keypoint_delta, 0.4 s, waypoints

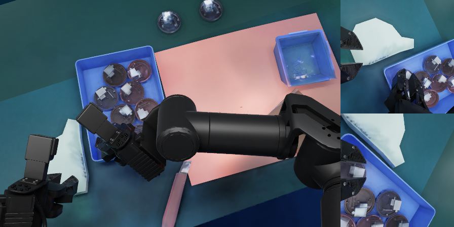R -152 981 212, -41 85 32, 61 0 79, 26. L -230 905 92, 6 94 33, 98 0 -19, 25. Camera 1046, 0 97 26, 100 0 0

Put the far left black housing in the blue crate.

R500515500492501487510501510 L500500500504500499496500501
